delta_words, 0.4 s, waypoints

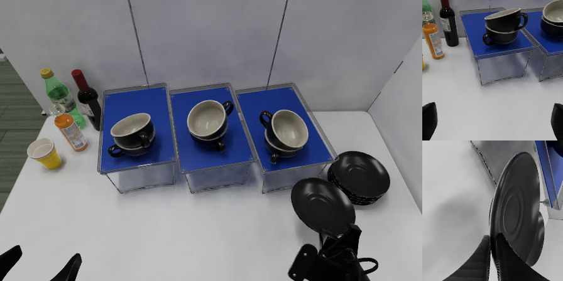R 243 583 192, 8 60 79, 31 -77 55, 4. L -272 461 115, 13 44 89, 99 -4 -13, 101. Camera 732, 0 79 61, 100 0 0

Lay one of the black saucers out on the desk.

R left 122 down 52 near 21 tipnear 2 ccw 11 tipright 7 close 4 L right 0
